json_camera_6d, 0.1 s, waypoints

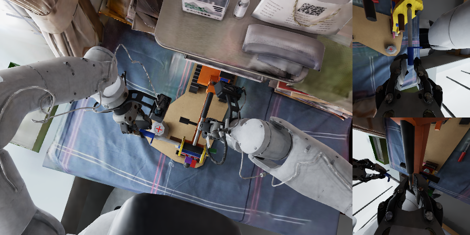R 72 25 911, -50 -11 86, 83 21 51, 11. L -98 39 926, 37 59 72, -29 81 -51, 15. Camera 1192, 0 -16 -99
{"right": {"position": [0.072, 0.025, 0.911], "rotation": [0.243, -0.970, 0.011, 0.832, 0.214, 0.512], "gripper": 0.011}, "left": {"position": [-0.098, 0.039, 0.926], "rotation": [0.884, 0.020, -0.467, -0.290, 0.807, -0.515], "gripper": 0.015}}

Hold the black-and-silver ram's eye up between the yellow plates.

{"right": {"position": [0.071, 0.025, 0.911], "rotation": [0.243, -0.970, 0.007, 0.832, 0.212, 0.512], "gripper": 0.000}, "left": {"position": [-0.086, 0.042, 0.926], "rotation": [0.888, 0.033, -0.459, -0.294, 0.808, -0.511], "gripper": 0.000}}
